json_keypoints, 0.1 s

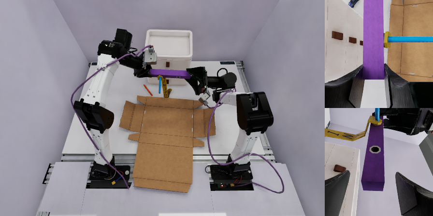R 417 -89 264, -1 100 5, -28 -5 96, 75. L 420 88 284, 14 -80 -59, -96 4 -28, 30. Camera -117 27 853, 51 1 -86, 0 -100 -2
{"right": {"points": [418.3, -209.1, 257.3, 430.6, -86.8, 218.0, 403.9, -91.8, 309.4]}, "left": {"points": [403.1, 183.7, 354.0, 395.6, 88.9, 276.7, 443.4, 86.9, 290.6]}}

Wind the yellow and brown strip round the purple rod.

{"right": {"points": [422.4, -206.2, 260.0, 429.2, -84.9, 240.1, 413.4, -87.9, 293.0]}, "left": {"points": [403.1, 183.7, 354.0, 409.9, 88.3, 280.8, 429.1, 87.5, 286.4]}}
